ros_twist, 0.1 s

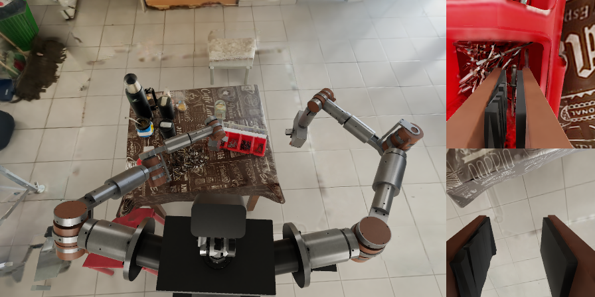R 524 -337 183, 2 5 -100, 99 -17 1, 30. L 576 22 43, 17 -11 -98, -97 16 -19, 6. Camera -128 -4 1332, 46 0 -89, 3 -100 2

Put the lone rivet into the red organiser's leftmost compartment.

right_twist: {linear: {x: 0.000, y: 0.000, z: 0.000}, angular: {x: 0.00, y: 0.00, z: 0.00}}
right_gripper: {position: 0.030}
left_twist: {linear: {x: 0.002, y: 0.003, z: 0.003}, angular: {x: 0.00, y: 0.00, z: 0.00}}
left_gripper: {position: 0.021}
